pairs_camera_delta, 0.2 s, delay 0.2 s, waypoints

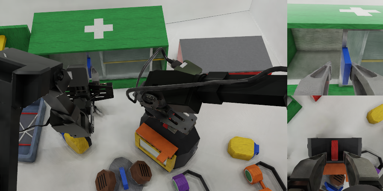R 62 63 771, 17 37 91, 76 54 -36, 34. L -161 -71 886, -7 -73 68, 100 -5 5, 25. Camera 826, 0 -55 -83

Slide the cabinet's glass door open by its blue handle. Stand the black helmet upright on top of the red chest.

R: position x=+0 y=+0 z=+0 rotation rx=-0.3 ry=+0.4 rz=+0.3 grip=-34 | L: position x=-69 y=+10 z=-3 rotation rx=-0.5 ry=-1.1 rz=-1.1 grip=+1
